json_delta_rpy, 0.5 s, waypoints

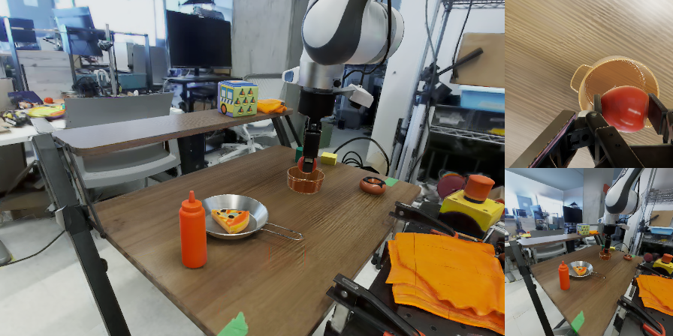R 566 -123 62, 0 0 -100, -51 86 0, 47. Camera 262 423 293, 61 -70 -38, -74 -67 6

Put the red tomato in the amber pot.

{"arm": {"position": {"x": 9.6, "y": -1.9, "z": -28.5}, "rotation": {"roll": 0.1, "pitch": 0.1, "yaw": 0.0}, "grip": 0.69}}
